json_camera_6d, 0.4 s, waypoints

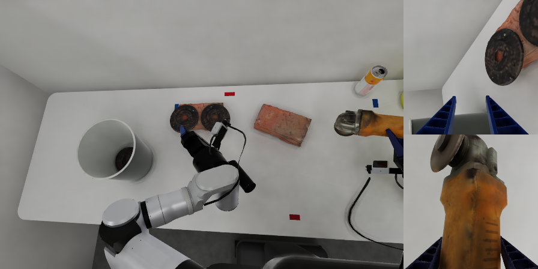R 529 -22 664, -63 -77 0, -58 47 -67, 65. L -55 -14 816, -39 -58 72, 56 47 68, 38. Camera 924, -16 -31 -94
{"right": {"position": [0.529, -0.022, 0.664], "rotation": [-0.515, 0.424, 0.745, -0.578, 0.471, -0.667], "gripper": 0.065}, "left": {"position": [-0.055, -0.014, 0.816], "rotation": [0.728, -0.671, -0.138, 0.561, 0.468, 0.683], "gripper": 0.038}}

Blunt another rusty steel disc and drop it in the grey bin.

{"right": {"position": [0.529, -0.022, 0.664], "rotation": [-0.513, 0.424, 0.746, -0.579, 0.471, -0.666], "gripper": 0.023}, "left": {"position": [0.042, 0.022, 0.883], "rotation": [0.952, -0.277, -0.132, 0.266, 0.535, 0.802], "gripper": 0.038}}
